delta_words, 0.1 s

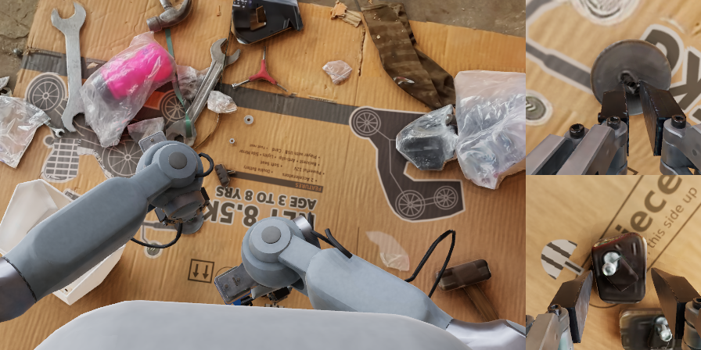R 8 1191 136, -3 100 -1, -49 0 87, 46. L -140 1184 252, -3 100 0, 89 3 46, 11. Camera 1211, 0 96 27, 100 0 0

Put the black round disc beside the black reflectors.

R right 2 up 12 near 2 tipaway 0 open 1 L right 3 up 14 near 2 tipaway 0 close 11
